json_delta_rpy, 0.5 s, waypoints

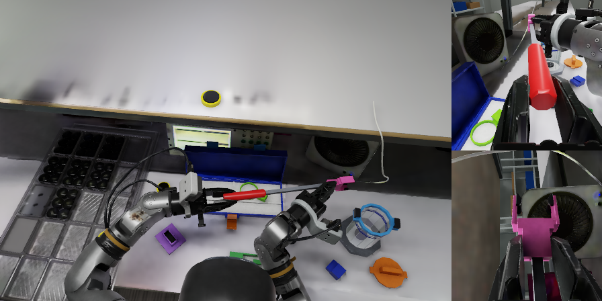R 349 -201 184, 73 -68 -5, -1 6 -100, 22. L 295 23 190, 26 -97 -4, -97 -26 -1, 18. Camera -23 10 820, 57 5 -82, 10 -99 1

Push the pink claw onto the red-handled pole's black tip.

{"right": {"position": {"x": -0.1, "y": 2.2, "z": -1.0}, "rotation": {"roll": -1.8, "pitch": -0.2, "yaw": 2.1}, "grip": 0.00}, "left": {"position": {"x": -2.3, "y": -2.3, "z": -2.0}, "rotation": {"roll": -0.1, "pitch": 0.1, "yaw": -0.7}, "grip": 0.00}}
